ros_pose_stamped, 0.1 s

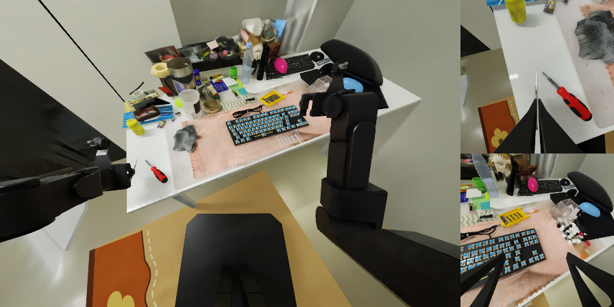R 601 -279 146, 82 -11 -56, -4 -99 13, 99. L 380 350 51, 55 3 -84, 10 -100 2, 3. Base. Camera 219 26 447, 50 0 -86, -1 -100 0
right_pose: {position: {x: 0.6009, y: -0.2789, z: 0.1463}, orientation: {x: 0.884, y: 0.014, z: 0.463, w: 0.068}}
right_gripper: {position: 0.0992}
left_pose: {position: {x: 0.3801, y: 0.3503, z: 0.0510}, orientation: {x: -0.957, y: -0.050, z: -0.287, w: 0.003}}
left_gripper: {position: 0.0026}
base: {forward: 0.0000, left: 0.0000, turn_left: 0.000}

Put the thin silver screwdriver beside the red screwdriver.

right_pose: {position: {x: 0.6009, y: -0.2788, z: 0.1462}, orientation: {x: 0.883, y: 0.014, z: 0.463, w: 0.068}}
left_pose: {position: {x: 0.3769, y: 0.3538, z: 0.0404}, orientation: {x: -0.958, y: -0.048, z: -0.284, w: 0.004}}
left_gripper: {position: 0.0000}
